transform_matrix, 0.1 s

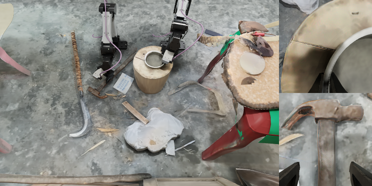R 346 -284 81, 39 -28 -88, -58 -81 1, 61. L 338 116 282, 35 -29 -89, -30 -94 19, 7. Camera 1056 -48 1297, -45 1 -89, 0 100 1
right matrix: 0.718 -0.580 0.385 0.346 -0.506 -0.815 -0.284 -0.284 0.478 0.009 -0.878 0.081; gripper: 0.061
left matrix: 0.888 -0.296 0.351 0.338 -0.195 -0.935 -0.295 0.116 0.416 0.193 -0.889 0.282; gripper: 0.007

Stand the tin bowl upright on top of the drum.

right matrix: 0.720 -0.577 0.386 0.351 -0.504 -0.817 -0.281 -0.288 0.477 0.007 -0.879 0.070
left matrix: 0.893 -0.315 0.322 0.334 -0.211 -0.924 -0.320 0.110 0.399 0.218 -0.891 0.280; gripper: 0.029
